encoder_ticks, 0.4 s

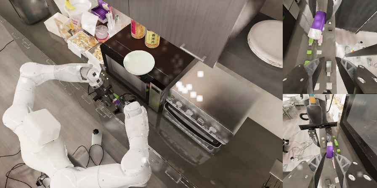R joints 20 -51 -33 -95 81 15 31, 459 26 123, 12 73 -68, 99 -16 0, 18. L joints 3 -37 6 -94 -40 32 -57, 435 100 54, 2 -49 -87, -100 -4 0, 32. Camera 123 -486 1242, 37 35 -86, 69 -72 0
2275,1470,1670,970,2971,2217,2405,18,2078,1623,2117,978,1594,2415,1396,32

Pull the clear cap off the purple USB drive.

2187,1488,1648,1032,2877,2090,2488,0,2099,1592,2101,980,1590,2435,1418,33
